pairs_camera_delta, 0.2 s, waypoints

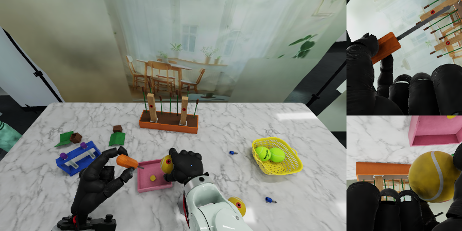R -3 181 512, -63 34 69, -19 80 -57, 60, tips -15 -102 204, -9 -179 195, -10 -130 105, 7 -131 92, 23 -123 99. L -105 111 342, 89 -43 11, -41 -69 59, 19, tips -18 129 205, -27 162 189, -21 130 100, -12 126 85, 11 123 92. Camera 611, 0 -68 -74

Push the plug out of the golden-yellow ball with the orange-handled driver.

R: position x=+33 y=+0 z=+15 rotation rx=-2.0 ry=+0.9 rz=+3.2 grip=-43 thumb thumb_x=+0 thumb_y=+0 thumb_z=+0 index index_x=+0 index_y=+0 index_z=+0 | L: position x=+0 y=+0 z=+0 rotation rx=-0.1 ry=+0.0 rz=+0.0 grip=-19 thumb thumb_x=+0 thumb_y=+0 thumb_z=+0 index index_x=+0 index_y=+1 index_z=+0 little little_x=+0 little_y=+0 little_z=+0
